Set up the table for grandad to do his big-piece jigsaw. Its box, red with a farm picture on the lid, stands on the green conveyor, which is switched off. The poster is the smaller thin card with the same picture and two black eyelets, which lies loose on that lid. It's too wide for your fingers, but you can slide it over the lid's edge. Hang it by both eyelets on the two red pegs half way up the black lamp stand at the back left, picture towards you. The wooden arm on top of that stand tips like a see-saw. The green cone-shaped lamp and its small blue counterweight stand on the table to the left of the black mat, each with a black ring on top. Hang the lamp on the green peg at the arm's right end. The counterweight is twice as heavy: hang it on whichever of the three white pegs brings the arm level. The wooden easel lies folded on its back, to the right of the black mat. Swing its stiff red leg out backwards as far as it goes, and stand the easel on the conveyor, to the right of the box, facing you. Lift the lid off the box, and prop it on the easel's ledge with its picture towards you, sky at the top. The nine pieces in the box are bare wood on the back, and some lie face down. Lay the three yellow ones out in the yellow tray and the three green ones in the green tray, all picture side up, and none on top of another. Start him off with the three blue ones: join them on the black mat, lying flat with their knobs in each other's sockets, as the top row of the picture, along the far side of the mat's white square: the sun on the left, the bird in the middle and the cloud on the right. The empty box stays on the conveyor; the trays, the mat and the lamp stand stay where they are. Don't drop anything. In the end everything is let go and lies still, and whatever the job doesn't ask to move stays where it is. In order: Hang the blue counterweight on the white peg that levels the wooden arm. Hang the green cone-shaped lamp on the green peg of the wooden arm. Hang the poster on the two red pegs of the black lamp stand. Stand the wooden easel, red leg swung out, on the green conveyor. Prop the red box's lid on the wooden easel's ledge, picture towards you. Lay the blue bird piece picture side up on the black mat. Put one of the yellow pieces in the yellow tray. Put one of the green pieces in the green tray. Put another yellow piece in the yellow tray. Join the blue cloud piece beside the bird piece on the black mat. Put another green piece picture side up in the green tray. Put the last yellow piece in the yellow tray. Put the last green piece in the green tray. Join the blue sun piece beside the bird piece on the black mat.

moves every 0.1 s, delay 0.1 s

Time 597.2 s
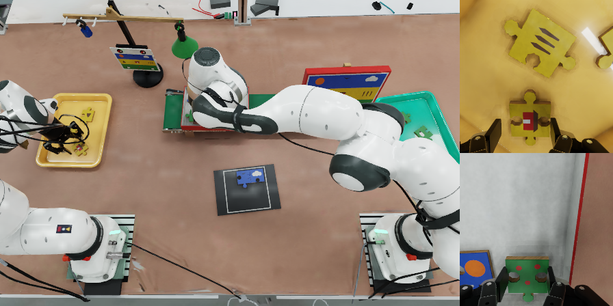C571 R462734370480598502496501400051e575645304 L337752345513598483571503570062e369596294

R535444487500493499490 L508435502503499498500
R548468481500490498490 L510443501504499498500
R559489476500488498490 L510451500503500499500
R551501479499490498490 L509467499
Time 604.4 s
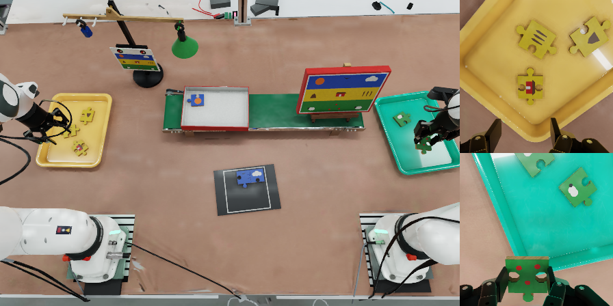C571 R664729336493598481599504484051e657591254 L339728346514598486571500571062e369589271

R527533501500489497490
R519541501500490497490
R514547501500491498490
R508542500499492498490
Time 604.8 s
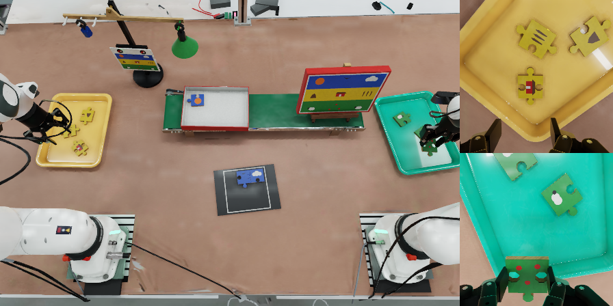C571 R673736337495598481599503490051e655590264 L339728345514598486571500571062e369589271

R504540499499493498490
R500536499499494499490
R498532500500495499490
R499528499500495499490
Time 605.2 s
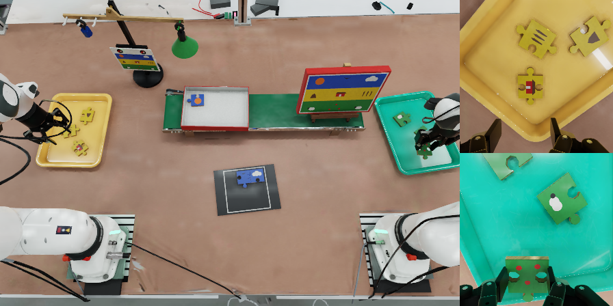C571 R675747337496598480600502492051e649591279 L339728345514598486571500571062e369589271

R500524499500495499490
R499521499501495500490
R498518499501496500490
R497517499501496500490
